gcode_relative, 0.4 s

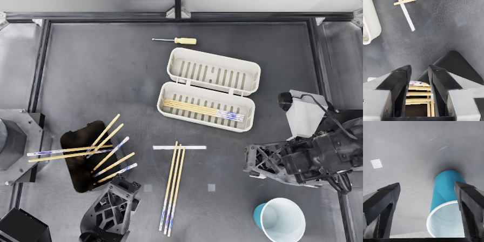R -71 -196 163, 0 1 -100, -17 -99 -1, 55. L -121 95 168, 50 -20 -84, -75 39 -53, 17. Camera -123 -4 691, 28 0 -96, 0 -100 0

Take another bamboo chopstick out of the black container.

T1 G91 G1 X0.0 Y0.0 Z0.0 A0.0 B0.0 C0.0 S56.4
T2 G91 G1 X44.0 Y30.7 Z28.4 A17.2 B2.2 C-40.4 S17.4
